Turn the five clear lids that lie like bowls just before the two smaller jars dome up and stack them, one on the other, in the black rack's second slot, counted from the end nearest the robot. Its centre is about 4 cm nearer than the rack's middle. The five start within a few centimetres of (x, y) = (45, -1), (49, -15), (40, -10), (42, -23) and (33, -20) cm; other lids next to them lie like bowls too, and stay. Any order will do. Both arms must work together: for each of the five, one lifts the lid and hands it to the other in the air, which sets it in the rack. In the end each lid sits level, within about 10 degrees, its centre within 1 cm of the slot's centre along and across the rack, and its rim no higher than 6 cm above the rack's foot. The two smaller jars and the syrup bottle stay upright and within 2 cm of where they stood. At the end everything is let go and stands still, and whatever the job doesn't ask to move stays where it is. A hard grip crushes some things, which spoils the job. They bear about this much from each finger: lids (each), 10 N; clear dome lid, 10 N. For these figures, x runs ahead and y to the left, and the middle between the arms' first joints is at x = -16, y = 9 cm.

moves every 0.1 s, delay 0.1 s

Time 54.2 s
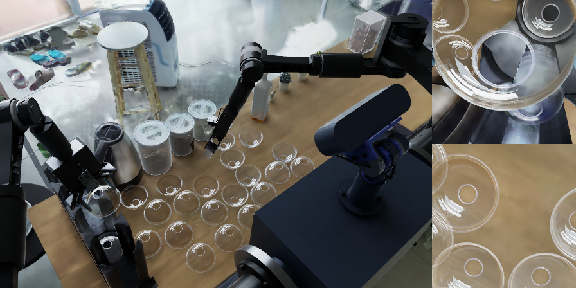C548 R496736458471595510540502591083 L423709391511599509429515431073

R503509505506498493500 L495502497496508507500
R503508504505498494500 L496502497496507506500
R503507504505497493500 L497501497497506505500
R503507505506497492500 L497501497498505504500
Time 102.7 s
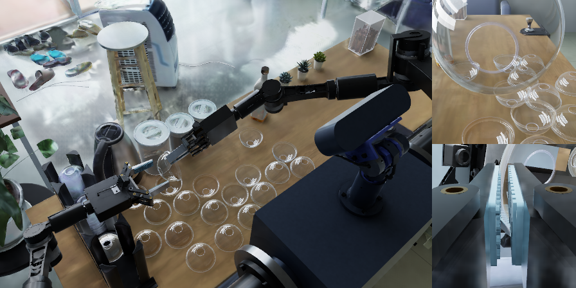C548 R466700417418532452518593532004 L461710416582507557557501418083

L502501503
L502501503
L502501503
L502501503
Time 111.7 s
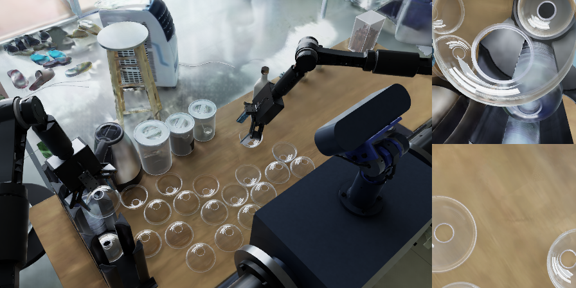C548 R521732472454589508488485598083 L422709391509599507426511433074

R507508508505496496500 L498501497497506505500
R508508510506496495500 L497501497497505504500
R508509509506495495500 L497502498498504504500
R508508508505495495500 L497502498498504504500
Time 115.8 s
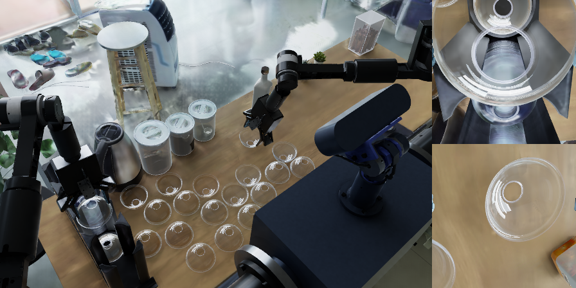C548 R534748485481593531451464579054 L417714386497600499417497444074

R507507503500500500466 L499514500
R507506503500500500486 L500514500
R507506503 L500514500
R507507504 L500514499
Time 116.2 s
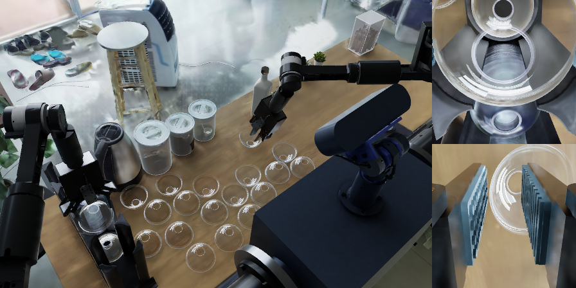C548 R537751486481593531451464579019 L417720386497600499417497444074

R507507504 L500513499
R506507504 L500513500
R505508503 L500514500
R505508503 L500514500
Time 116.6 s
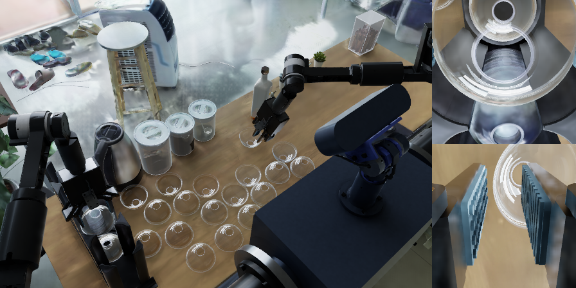C548 R539754487481593531451464579019 L417726386497600499417497444074

R505508503 L500514500
R504508504 L500514500
R503508504 L500513499
R503508503 L500513499
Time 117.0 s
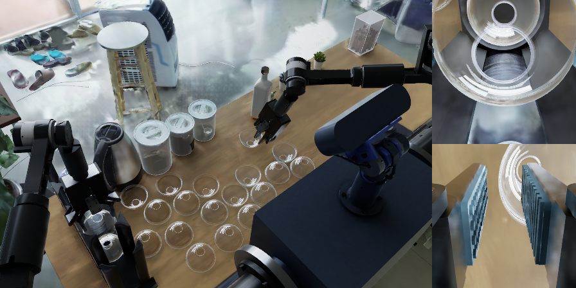C548 R541757488481593531450464579019 L417731386497600499417497444074

R502508503 L500514500
R502508503 L500513500
R501507502 L500513500
R501507502 L500514500
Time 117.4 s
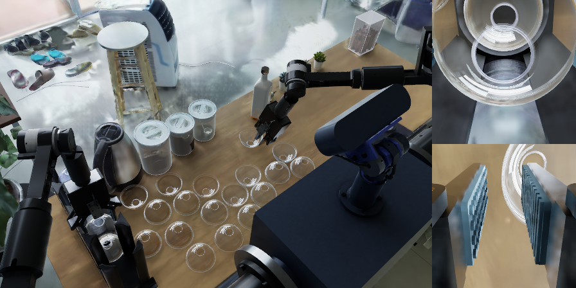C548 R542760489481593531451464579019 L417737386497600499417497444074

R500506502 L500514500
R500506502 L500514499
R500505502 L500514499
R500505502 L500513500
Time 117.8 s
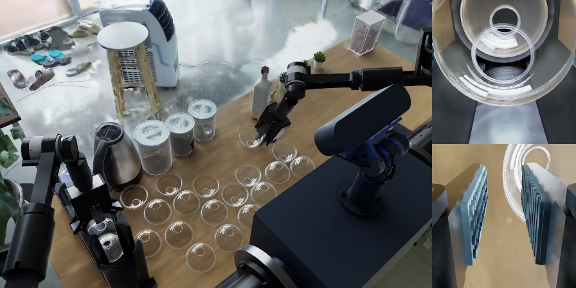C548 R542763491481593531451464579019 L417743386497600499417497444074

R499505502 L500513500
R499505501 L500514500
R500504501 L500514500
R500504501 L500513500
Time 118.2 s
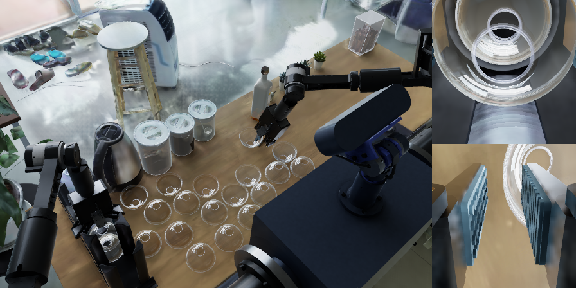C548 R542764491481593531451464579019 L417748386497600499417497444074

R499504502 L500512499
R499504501 L500510499
R499503501 L500509500
R500503501 L500509500
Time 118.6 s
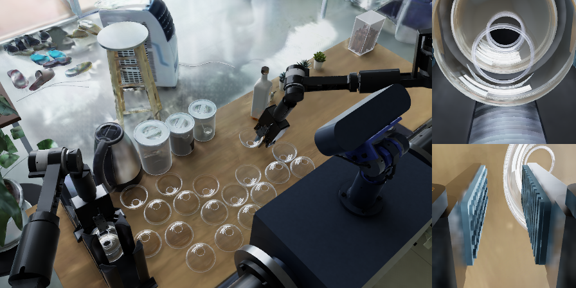C548 R542766492481593531451464579019 L417753386497600499417497444074

R500503501 L500508500
R499503501 L500507500
R499502501 L500506500
R500502501 L500506500
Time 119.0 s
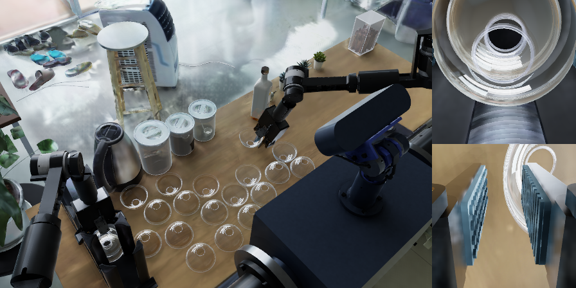C548 R542767492481593531451464579019 L416756386497600499418497444074

R500502501 L500505500
R499502500 L500505500
R499502500 L500504500
R499502501 L500504500
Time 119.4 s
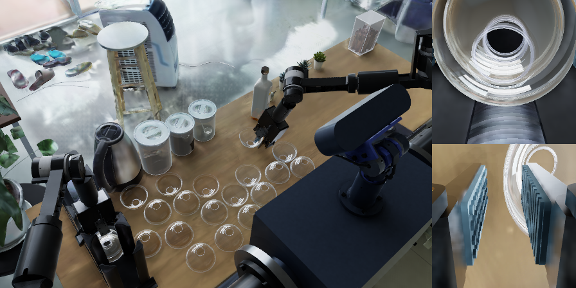C548 R541768492481593531451464579019 L416758386497600499418497444074

R500502501 L500504500
L500503500
R500502500 L501503500
R499502501 L500503500
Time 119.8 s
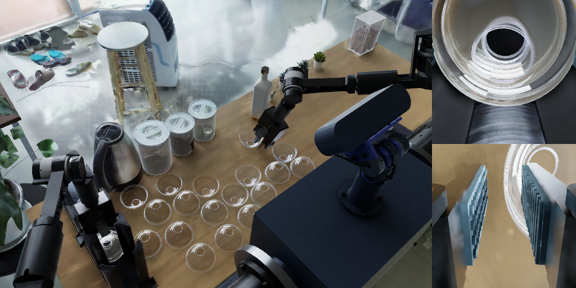C548 R541768493481593531451464579019 L416759386497600499417497444074

R499502501 L500502500
L500502500
R500502500 L500502500
L500503500
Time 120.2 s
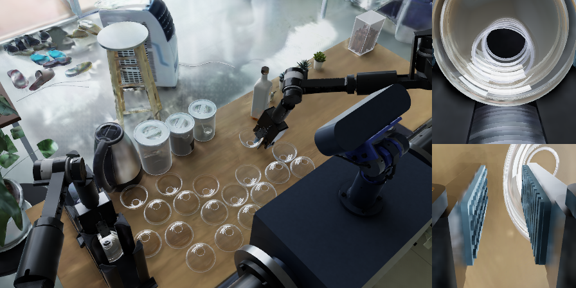C548 R541769493481593531451464579019 L416760386497600499417497444074

R499502500 L500503500
L500502500
R500501501 L500502501
R500502501 L500503500
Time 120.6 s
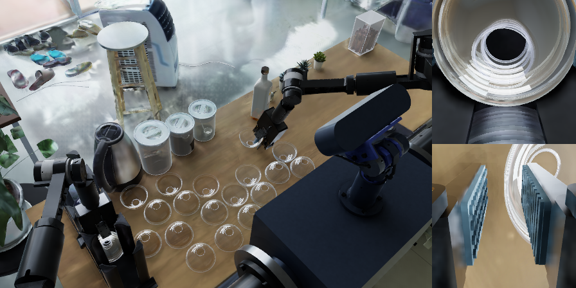C548 R541770493481593531451464579019 L416761386497600499418497444074

R499502501 L500503500
hold
hold
hold
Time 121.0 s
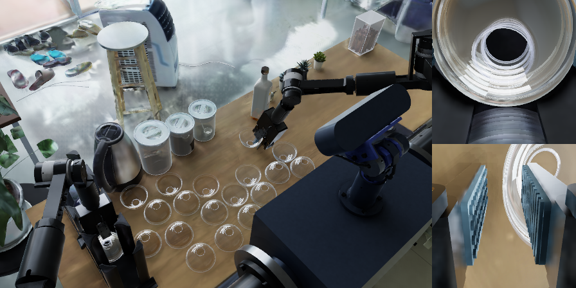C548 R541770493481593531451464579019 L416762386497600499418497444074

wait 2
R500500500500500500487 L500500500500500500511
R500500500500500500487 L500500500500500500511
R500500500500500500492 L501500500500500500509
hold
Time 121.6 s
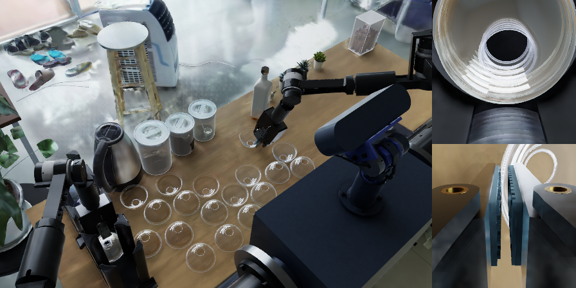C548 R540770494481593531451463579003 L416762386497600499418497444083

hold
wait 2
R500495499 L500495500
R499489499 L500489500
R499487499 L500487500
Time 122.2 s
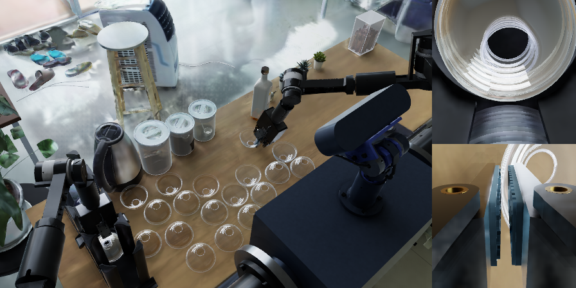C548 R540768493481593531451464579003 L416760386497600499417497444083

R499487499 L500487500
R498487498 L500487500
R497487498 L500487500
R496487497 L500487500
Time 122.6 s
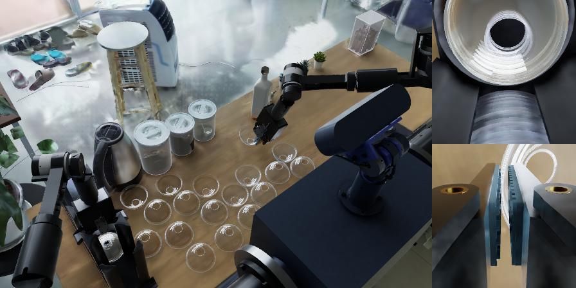C548 R540763492481593531450464579003 L416755386497600499417497444083

R496487496 L500486501
R495487495499501501500 L500486501
R495487495 L501486500
R494487495499501502500 L501486500
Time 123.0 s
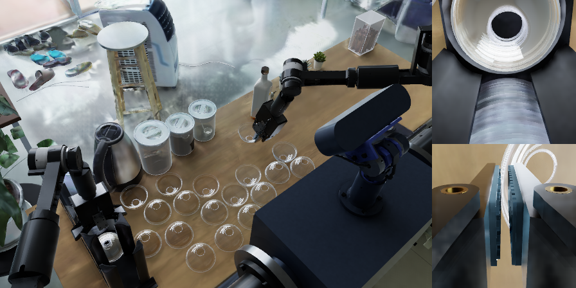C548 R538757490480593530452464580003 L417748387497600499417497444083

R494488494 L501486500
R494489493499501502500 L500486500
R494489493498502502500 L500486500
R494490494498502502500 L500487500
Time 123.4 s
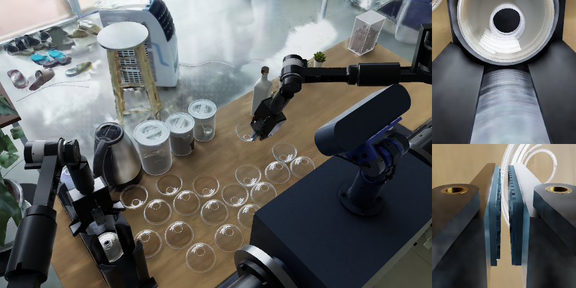C548 R535753487478593528454465581003 L417743387497600499417497444083

R497495498 L500493500
hold
hold
hold
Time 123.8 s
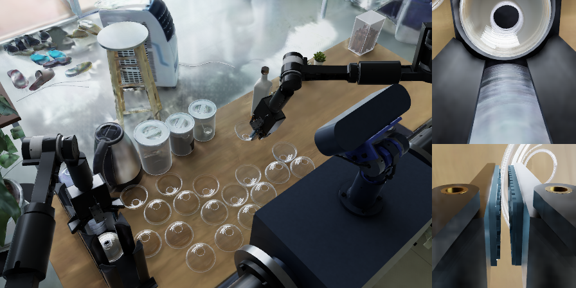C548 R535752487478593528455465582003 L417741387497600500417497444083

R497496496499501502500 L501496500
R494492493498502503500 L500491500
R492490492497503503500 L500489500
R492490492497503503500 L500489500
R494492494498502503500 L500492500
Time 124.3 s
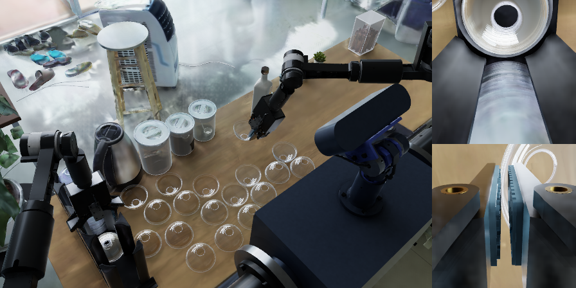C548 R532748483474593525460466585003 L417737387497600499417497444083

R494493494497503504500 L501492500
R493492493496504504500 L501490501
R492492492495504505500 L500489501
R491492491495504505500 L500489500
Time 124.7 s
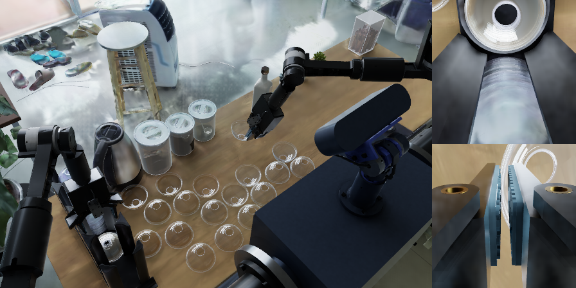C548 R529746480470593521466469589003 L417734387497600499417497444083

R492492492496504504500 L501489500
R492492491496504505500 L501489501
R492492491495505505500 L501489501
R492492492494505505500 L501490501
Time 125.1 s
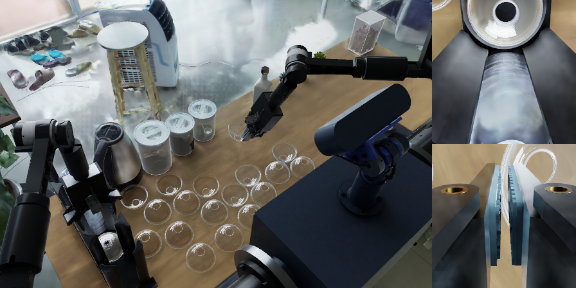C548 R525742476465592517474473593003 L417729387497600499417497444083

R491492491494504505500 L501490501
R494494493496503504500 L501491500
R494495493496503503500 L501491501
R492494492494504504500 L502490502
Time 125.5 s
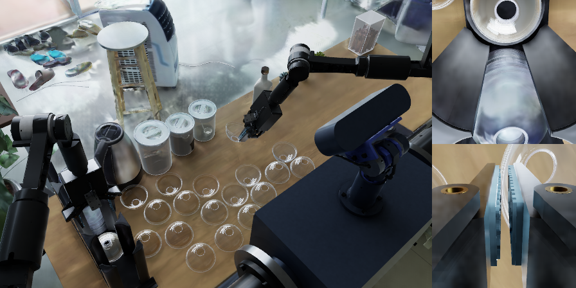C548 R522740473460591512481478596003 L418725387497600499417497444083

R491493491494505505500 L502490502
R492494492495505504500 L502490501
R492494492495504504500 L502490501
R491493491494504504500 L503490502501499499500
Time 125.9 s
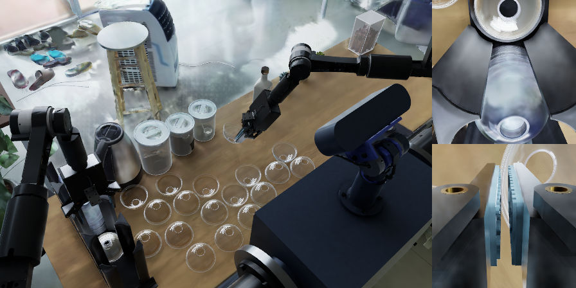C548 R518737469455589508488485598003 L418721388497600499417497444083

R491493491494504504500 L503490503
R492494491494504504500 L503491503501499499500
R492495491494504504500 L504491503501498498500
R491494491494504504500 L505491503501497498500
